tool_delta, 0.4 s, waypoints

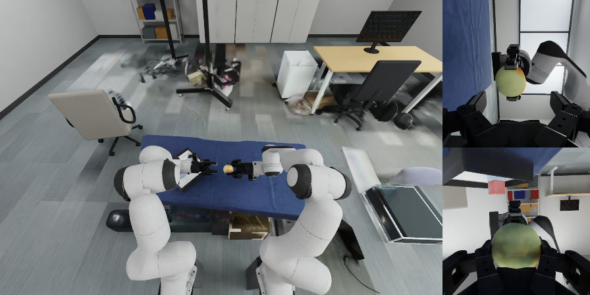R 32 948 605, -100 6 0, -1 -4 -100, 50. L -40 935 606, 100 3 -4, 3 -100 0, 85. Camera 1149, -1 77 64, 100 1 0

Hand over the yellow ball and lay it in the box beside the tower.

R482500502502494496460 L501505502497502501500
